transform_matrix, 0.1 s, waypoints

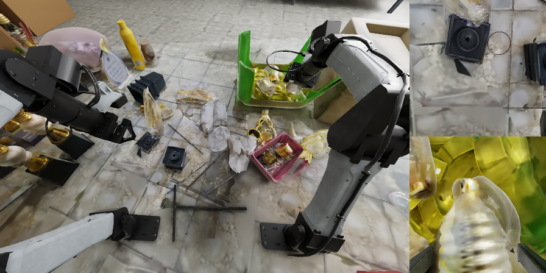R 568 -351 146, 52 -16 -84, -36 -93 -5, 61. L 255 291 198, 24 -7 -97, -26 -97 1, 97. Camera 53 4 541, 50 5 -87, 5 -100 -2
right matrix: 0.774 -0.362 0.519 0.568 -0.329 -0.931 -0.158 -0.351 0.540 -0.048 -0.840 0.146; gripper: 0.061
left matrix: 0.936 -0.261 0.236 0.255 -0.251 -0.965 -0.070 0.291 0.246 0.007 -0.969 0.198; gripper: 0.097

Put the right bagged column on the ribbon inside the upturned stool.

right matrix: 0.754 -0.402 0.520 0.581 -0.337 -0.915 -0.220 -0.359 0.564 -0.010 -0.826 0.123; gripper: 0.056
left matrix: 0.935 -0.263 0.237 0.256 -0.254 -0.965 -0.070 0.291 0.247 0.005 -0.969 0.198; gripper: 0.098
